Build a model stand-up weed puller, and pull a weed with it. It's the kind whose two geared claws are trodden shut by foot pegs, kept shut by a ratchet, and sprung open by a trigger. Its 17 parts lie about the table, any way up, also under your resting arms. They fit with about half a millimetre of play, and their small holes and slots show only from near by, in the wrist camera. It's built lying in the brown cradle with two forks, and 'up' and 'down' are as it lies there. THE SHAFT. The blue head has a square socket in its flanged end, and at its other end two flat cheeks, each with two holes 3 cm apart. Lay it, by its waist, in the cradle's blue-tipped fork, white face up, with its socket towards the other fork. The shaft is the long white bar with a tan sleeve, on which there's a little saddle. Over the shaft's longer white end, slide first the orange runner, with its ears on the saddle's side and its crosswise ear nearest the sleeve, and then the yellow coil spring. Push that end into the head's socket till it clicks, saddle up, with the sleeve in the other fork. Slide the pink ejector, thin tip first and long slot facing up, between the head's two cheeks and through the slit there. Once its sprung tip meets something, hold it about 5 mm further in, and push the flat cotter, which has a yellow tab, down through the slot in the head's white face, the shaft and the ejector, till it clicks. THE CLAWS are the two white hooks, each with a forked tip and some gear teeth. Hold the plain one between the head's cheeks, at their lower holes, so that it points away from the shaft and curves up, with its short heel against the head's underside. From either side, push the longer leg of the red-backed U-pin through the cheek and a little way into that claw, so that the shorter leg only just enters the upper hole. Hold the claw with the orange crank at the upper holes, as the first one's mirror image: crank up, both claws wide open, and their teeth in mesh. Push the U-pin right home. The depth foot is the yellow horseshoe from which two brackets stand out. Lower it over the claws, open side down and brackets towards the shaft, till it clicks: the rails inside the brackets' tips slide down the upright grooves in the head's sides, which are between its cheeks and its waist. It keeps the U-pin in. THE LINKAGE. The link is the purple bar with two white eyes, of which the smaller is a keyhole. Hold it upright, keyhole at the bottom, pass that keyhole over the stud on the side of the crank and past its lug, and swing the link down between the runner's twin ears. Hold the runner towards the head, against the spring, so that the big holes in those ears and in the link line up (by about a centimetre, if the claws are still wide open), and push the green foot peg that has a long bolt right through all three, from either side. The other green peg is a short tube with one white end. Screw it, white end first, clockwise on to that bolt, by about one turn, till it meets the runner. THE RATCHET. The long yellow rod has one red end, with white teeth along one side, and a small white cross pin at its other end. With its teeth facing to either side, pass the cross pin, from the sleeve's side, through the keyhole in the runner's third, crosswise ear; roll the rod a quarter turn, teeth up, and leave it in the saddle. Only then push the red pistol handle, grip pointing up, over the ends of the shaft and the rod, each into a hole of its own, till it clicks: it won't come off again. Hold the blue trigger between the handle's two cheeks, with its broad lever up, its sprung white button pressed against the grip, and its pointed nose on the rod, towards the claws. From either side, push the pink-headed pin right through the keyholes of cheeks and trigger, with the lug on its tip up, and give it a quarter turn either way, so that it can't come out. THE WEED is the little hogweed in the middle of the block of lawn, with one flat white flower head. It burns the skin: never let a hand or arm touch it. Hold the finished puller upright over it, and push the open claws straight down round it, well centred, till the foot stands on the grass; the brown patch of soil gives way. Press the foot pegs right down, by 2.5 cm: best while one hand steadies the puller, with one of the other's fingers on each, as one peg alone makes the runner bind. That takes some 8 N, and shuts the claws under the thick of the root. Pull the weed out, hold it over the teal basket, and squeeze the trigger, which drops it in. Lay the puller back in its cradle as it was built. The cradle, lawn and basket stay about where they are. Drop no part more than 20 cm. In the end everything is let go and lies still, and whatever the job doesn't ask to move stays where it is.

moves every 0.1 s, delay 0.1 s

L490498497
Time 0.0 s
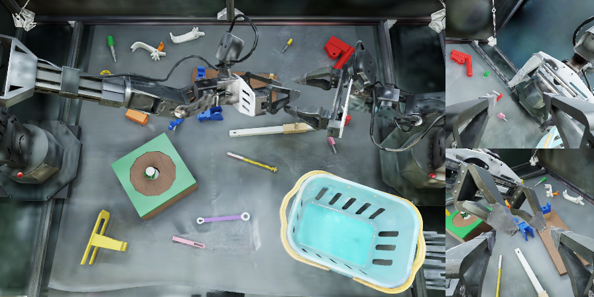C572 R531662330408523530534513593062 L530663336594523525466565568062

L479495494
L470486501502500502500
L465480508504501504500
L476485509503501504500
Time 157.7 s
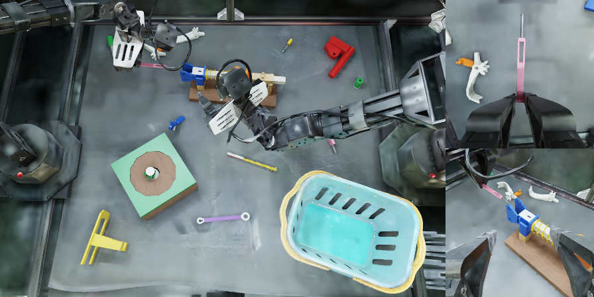C572 R489685346443533576579496561061 L443703371497600499511501599007

R498515494 L502500500
R498510494501498501500 L502499500
R497501494501498502500 L502499500
R495498496501498502500 L503499500
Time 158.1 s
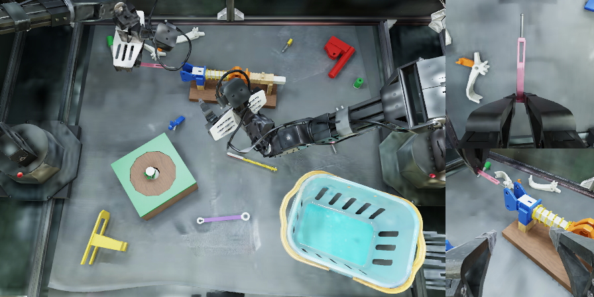C572 R489693346444533576579496561061 L443703371497600499511501599007

R493497498501497502500 L503499500
R493497500501498503500 L503499500
R492495501501498503500 L503499500
R492494503501499503500 L503499500
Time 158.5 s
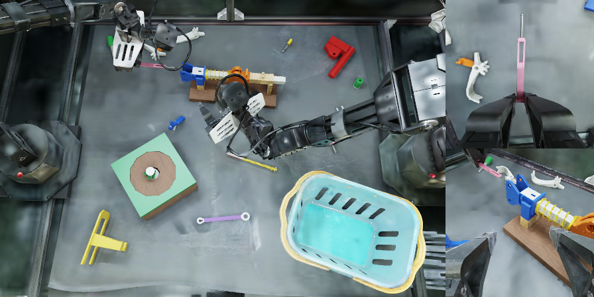C572 R488696346443534575578495562061 L443703371497600499511501599007

R491492504501499504500 L502499500
R491491504500499504500
R493489503500499504500
R494487501500500504500
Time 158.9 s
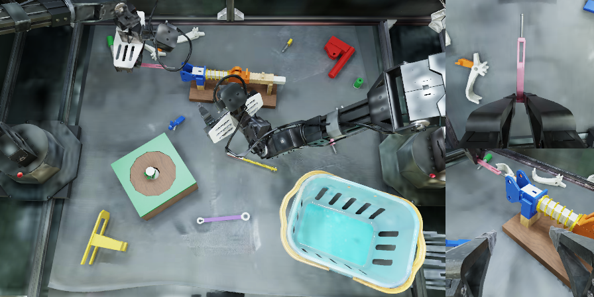C572 R487698347443534575578494562061 L444703371496600499511501599007

R494487500501500504500
R494486500501499504500
R494486499501499503500
R494486499500499503500
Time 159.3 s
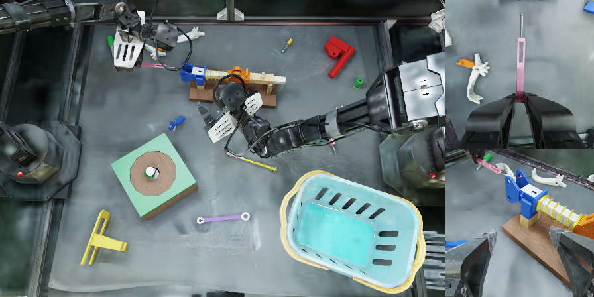C572 R487699348443534575578494562061 L444703371497600500511501599007

R495486499500499504500
R495486499501499504500
R495485500501499504500
R495486500501500503500
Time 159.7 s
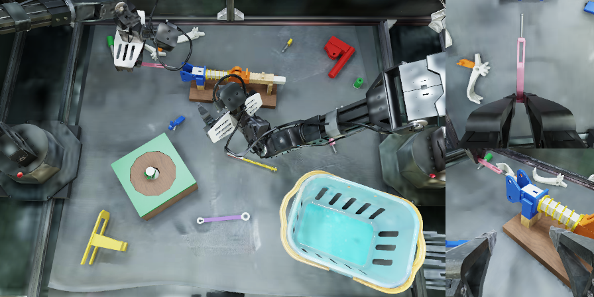C572 R487699347443534575578495562061 L444703371497600500511501599007

R495486500501500503500
R495486500501499503500
R495486499501499504500
R495486499501499504500
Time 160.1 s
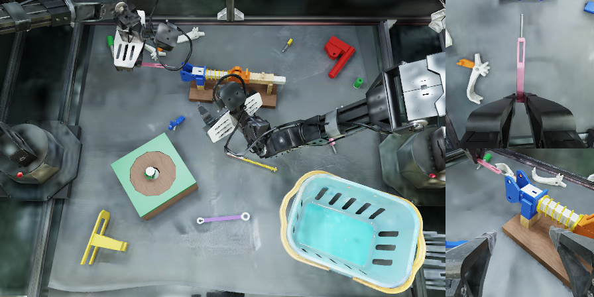C572 R487699348443534575578495562061 L444703371497600500511501599007

R495487499500499503500
R495487499500499503500
R495487500501499503500
R495486500501499504500
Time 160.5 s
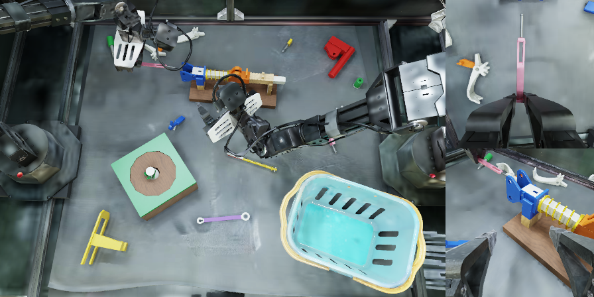C572 R487699347443534575578495562061 L444703371497600500511501599007

R495486499501499503500
R496486500501500503500
R496486500501500503500
R495486500501500504500
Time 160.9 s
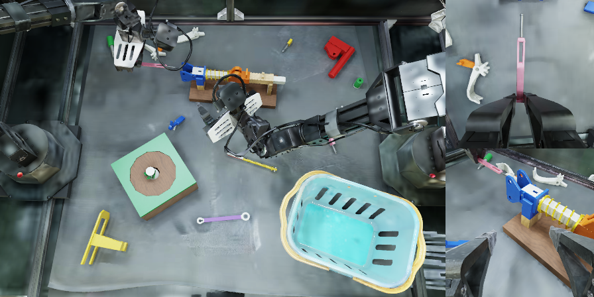C572 R487699347443534575578495562061 L444703371497600500511501599007

R495486499501499504500
R495485499501499504500
R495486499501499504500
R495486499501499503500
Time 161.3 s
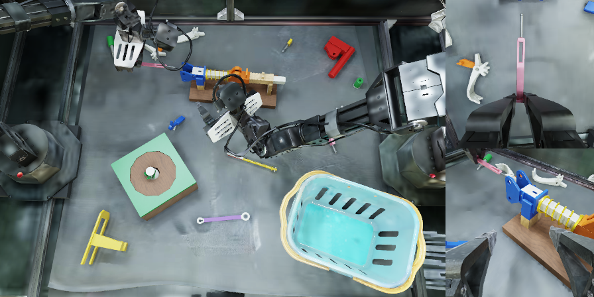C572 R487699348443534575578495562061 L444703371497600500511501599007

R495486499501499503500
R495486499501499503500 L505501498
R495486499500499503500 L511502496
R495486499500499503500 L510501496
R495486500501499504500 L510500495
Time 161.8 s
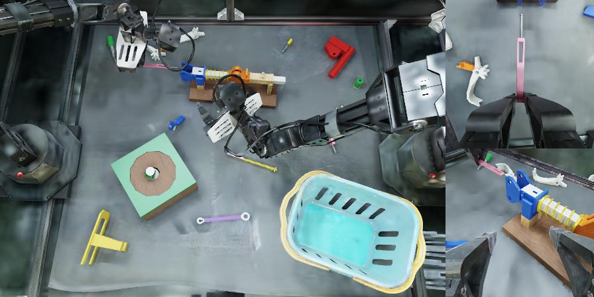C572 R487699347443534575578495562061 L446703371497600500511501599007

R495485500501500504500 L510500496
R496485500501500503500 L510500496
R495486500501499503500 L507500497
R495485499501499504500 L506501497
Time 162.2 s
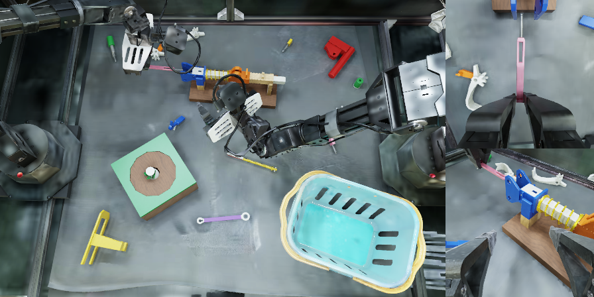C572 R487699348443534575578495562061 L449703370497600500512501599007

R495485499501499504500 L507501497
R495486499501499504500 L508501497
R495486500501499504500 L509500496
R495486499501499503500 L506500497
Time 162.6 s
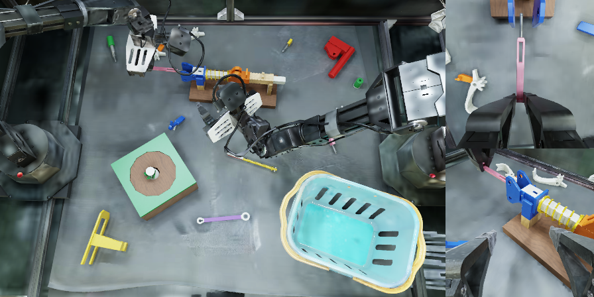C572 R487698347443533575578495562061 L451704369497600500511501599007

R496487500500500503500 L503500498
R496486500500500503500
R495486500501499503500
R494485499501499504500
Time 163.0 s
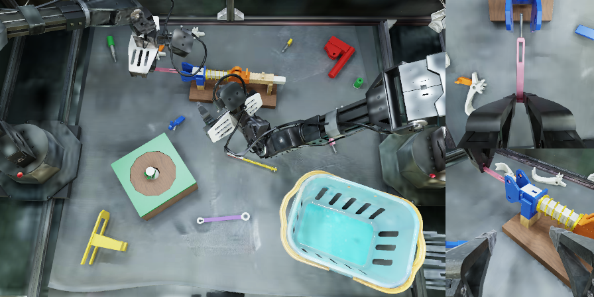C572 R487699348443534575578495562061 L452704368497600500512501599007

R494485499501499504500
R495485499501499503500
R495485499501499503500
R495485499501499504500
R495485499501499504500
R495485499501499504500
R495486499501499503500
R495486499501499503500
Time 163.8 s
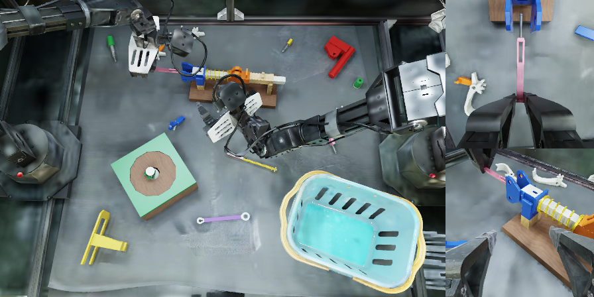C572 R487699347443534575578495562061 L452704368497600500511501599007

R495486500501499504500
R495486500500499504500
R496486500500499503500
R496486500500500503500
R496485500501500503500
R496485499501499504500
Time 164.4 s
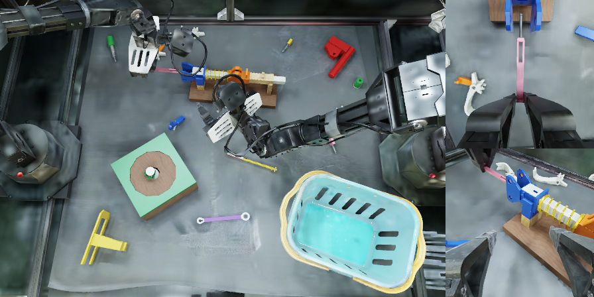C572 R487699347443534575578495562061 L452704368497600500511501599007

R495484500501499504500
R495485499501499504500
R495485500501500504500
R495485499501499504500
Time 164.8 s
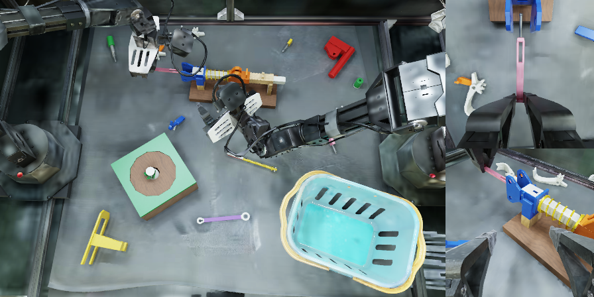C572 R487699347443534575578495562061 L452704368497600500511501599007

R496486500501499503500
R495486499501499503500
R495486499501499503500 L503499499
R495486499501499503500 L506499499
R495486499500499504500 L507498499
R495486499500499504500 L505498500
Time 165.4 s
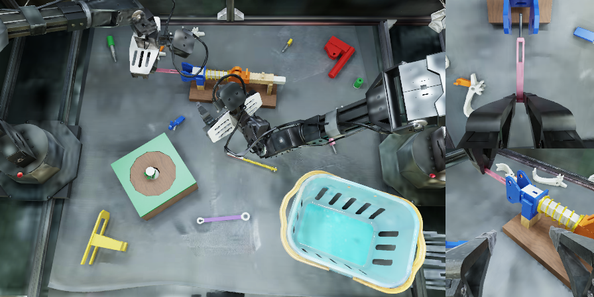C572 R487699348443534575578495562061 L453704368497600500512501599007

R496486499501499503500 L503498501
R496486500501500503500 L501499501
R496486499501499503500 L501499501
R495485499501499503500 L501499501
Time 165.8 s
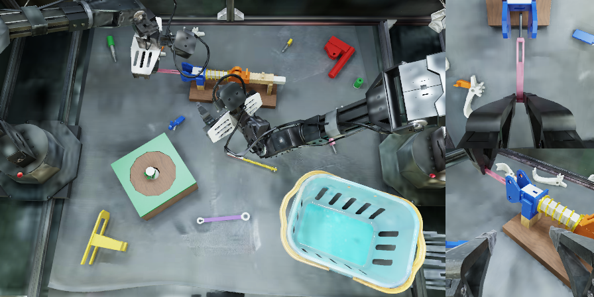C572 R487699348443534575578495562061 L454704367496600499512501599007

R495485500501499503500 L501499501
R495485499501499504500 L501499501
R495485500501499504500 L501499501
R495485500501499504500 L501499501
R496486499501500503500
R496486499500500503500
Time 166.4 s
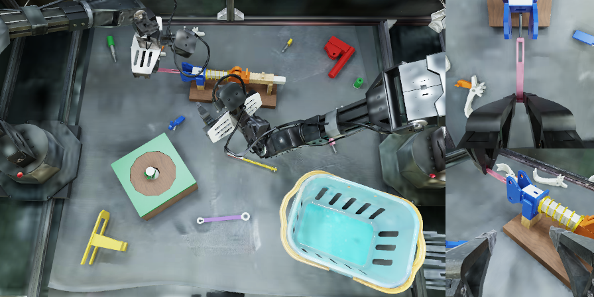C572 R487699347443534575578495562061 L454703367497600500511501599007

R495486500500500504500
R494485498501499504500
R494485498501499504500
R494485499501499504500
R494485499501499504500
R494485499501499504500
R495486499501499504500
R495486499501499504500
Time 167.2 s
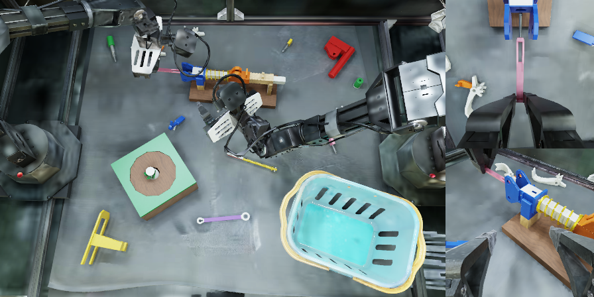C572 R487699348443534575578495562061 L454703368497600500511501599007

R495486499501499503500
R495486499501499503500
R495486498500499503500
R495486498500499503500
R495486499501499504500
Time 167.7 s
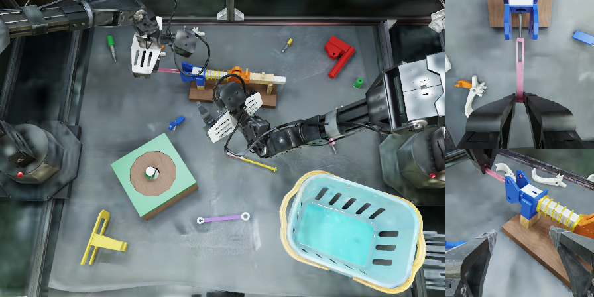C572 R487699348443534575578495562061 L454703368497600500511501599007

R495485499501499504500
R495485499501499503500
R495486499501499503500
R495486499501499504500
R495486499501499504500 L502500500
R495486499501499503500 L504500499
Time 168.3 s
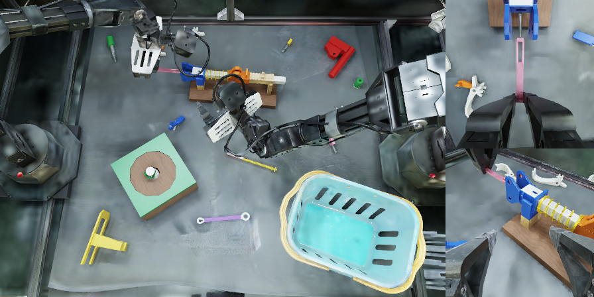C572 R487698348443534575578495562061 L454703368497600500511501599007

R496486500501499503500 L505500499500499499494
R495486499501499503500 L506500499
R495486499500499503500 L507499498
R495486499500499503500 L507499497
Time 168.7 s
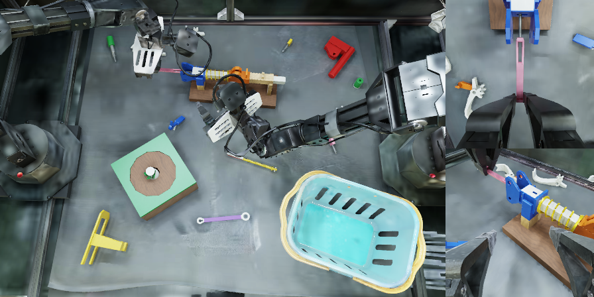C572 R487699348443534575578495562061 L455703368497600500510501599007

R495486500501499504500 L507499496
R495485500501500504500 L506500497500501499494
R495485499501499503500 L506499498
R496486500501499503500 L507499498
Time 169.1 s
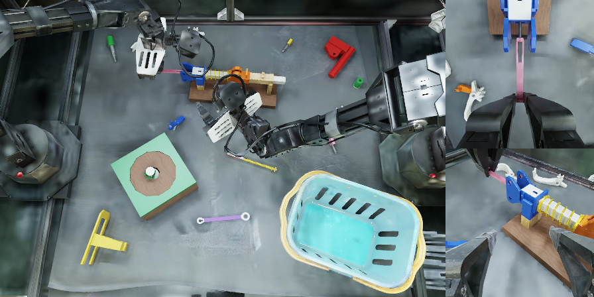C572 R487699348443534575578495562061 L457703367498600500510501599007

R495486499501499504500 L509500498
R495485499501499504500 L509499499
R495486499501499503500 L509499499
R496486500501500503500 L508499499
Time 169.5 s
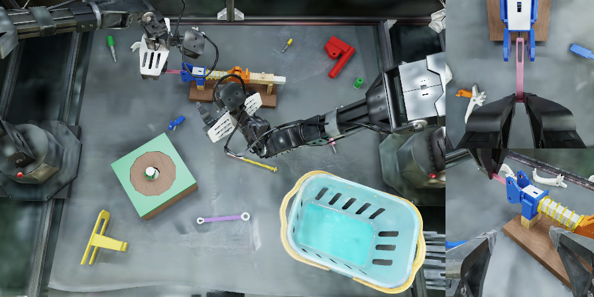C572 R487698347443533575578495562061 L459703367498600500511501599007

R495486499501499503500 L508499499
R495486499500499503500 L508499498
R495486499501499504500 L508499499
R495485500501499504500 L509499499
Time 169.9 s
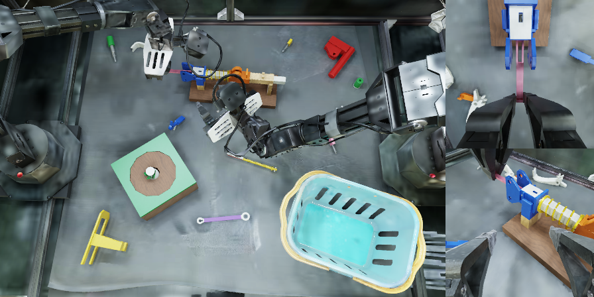C572 R487699348443534575578495562061 L461703367498600500511501599007

R495485499501499503500 L508499499
R496486500501500503500 L508499499
R496486499500500504500 L508499499500500501494
R495485499501499504500 L508499499
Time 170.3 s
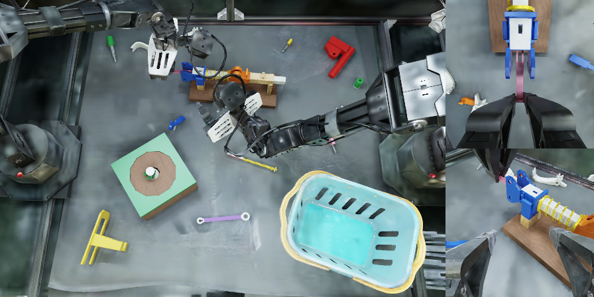C572 R487699348443534575578495562061 L464703366498600500511501599007

R495485499501499504500 L508500499
R495486499501499503500 L507500499
R495486499501499503500 L505500499
R495486499501499504500 L502500500
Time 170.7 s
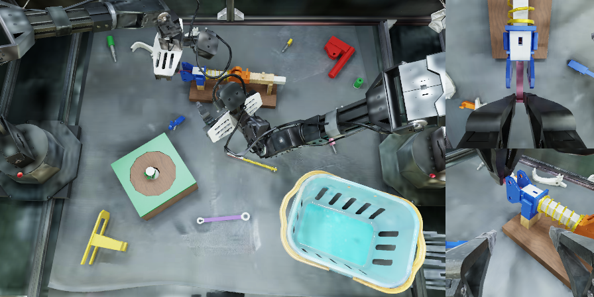C572 R487699348443534575578495562061 L466703366497600499511501599007

R495486499501499504500
R495486499500499503500 L500500500
R495487499500499503500
R495486499501499503500
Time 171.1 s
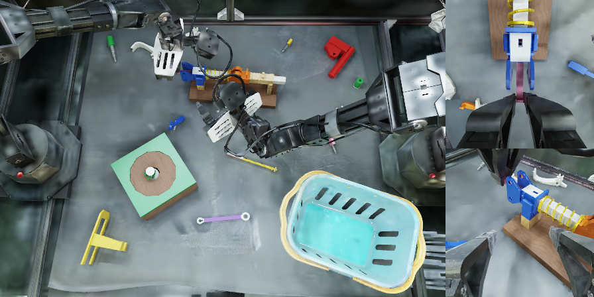C572 R487699347443534575578495562061 L466703366497600499511501599007

R495485499501499504500
R495485499501499504500
R495485499501499503500 L500500500500500500514
R496486500501500503500 L500500500500500500509
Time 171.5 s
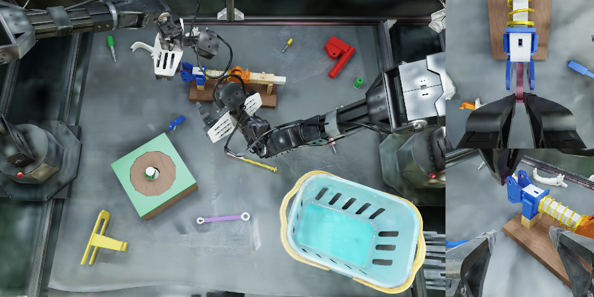C572 R487699347443534575578495562061 L466703366497600499511501599008

R496486499501500504500 L500500500500500500506
R495485500501499504500
R495486499501499503500
R495486499500499503500
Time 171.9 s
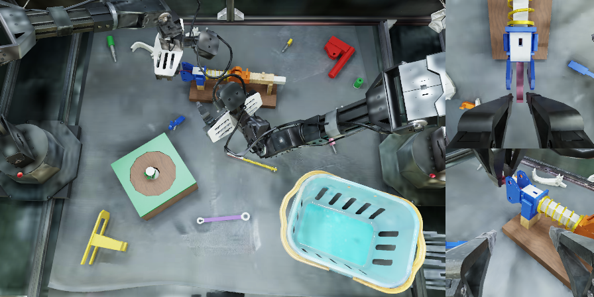C572 R487698348443533575578495562061 L466703366497600499511501599017

R495486499501499503500
R495485499501499504500
R495485500501499504500 L500486500
R495486499501499503500 L500472500
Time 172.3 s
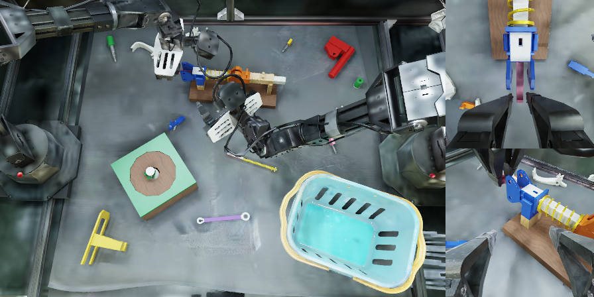C572 R487699348443534575578495562061 L466703366497600499511501599017

R495469500501499503464 L492456503500497498500
R495452500501499503464 L483446505501494496500
R484438500500494504478 L469445508501489495500
R474434502500489503500 L459448509501486494500
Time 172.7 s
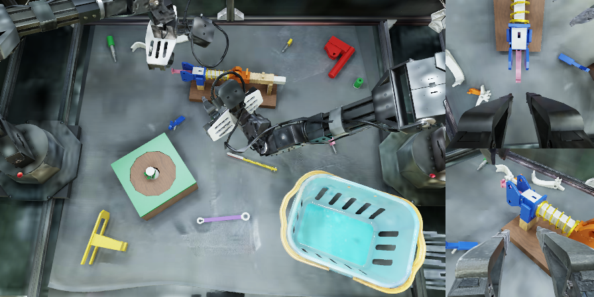C572 R487694347443535574577492563028 L463690366498600499508501600017

R473447504501486502500 L457458505501487494500
R474460505502486502500 L460467500500488495500
R476468504503486502500 L463473497499490496500
R482471502502490503500 L475484497499493498500
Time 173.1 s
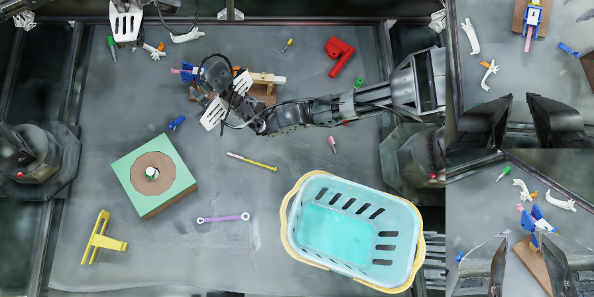C572 R479685349434537565566489574026 L450674369506600501493500600017

R484471502503490502500 L474486495499493498540
R483472502504488501500 L471483492500492497540
R481471503504487500500 L464479491500490496532
R486472504503491502500 L474487494500492498513
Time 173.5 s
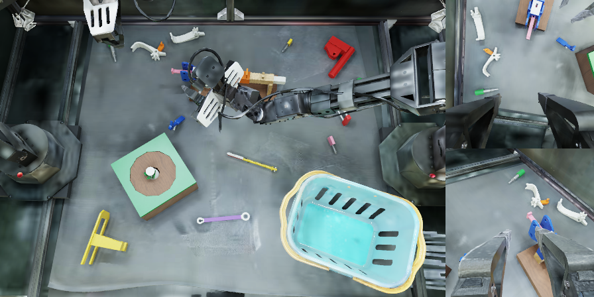C572 R475684349427539556555485582026 L441667368510600502484499599053

R488472504503491502500 L475489491499492498500
R487473503505489500500 L471488487499492497500
R486474504505487499500 L465484486500490496500
R489474503504491501500 L474491490499492498500
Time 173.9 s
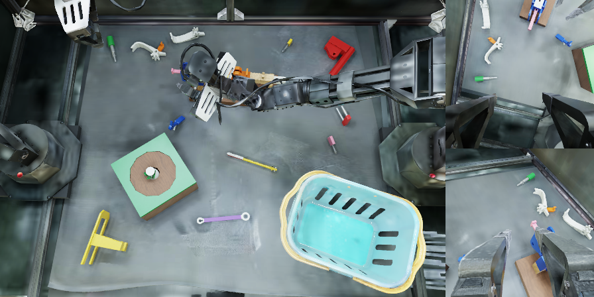C572 R471683350423542548544480588026 L432660365514599504475499597061

R492476504504492501500 L476493486499492498500
R492476504505490500500 L473493481499491497500
R491477505506488498500 L468489479500490496500
R493477506505492500500 L478495486499493498500
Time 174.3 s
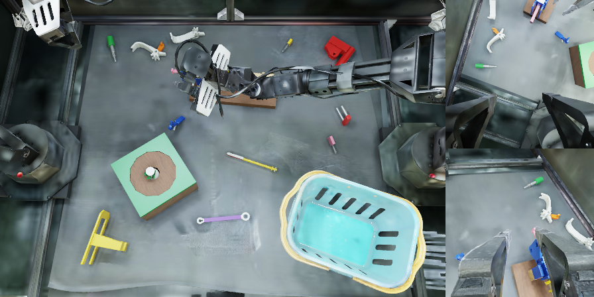C572 R470682351420544541532474591026 L422655360518598508466499594061

R495475512507492500500 L479497483499492498500
R495473517510491499500 L476498477499491498500
R496474517508493500500 L479499482500492498500
R499486499501492498500 L489503491498496499500
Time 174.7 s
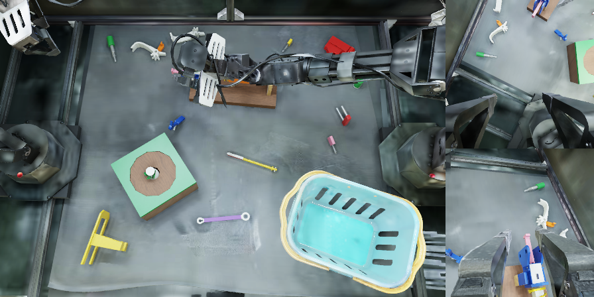C572 R469680355418546536521466592026 L414651354521597512457498590061

R499498477494488495500 L497506497497498500500
R498495477494490497500 L499507499497499501500
R498484500503491498500 L500506500
R500476522511491499500 L500506500
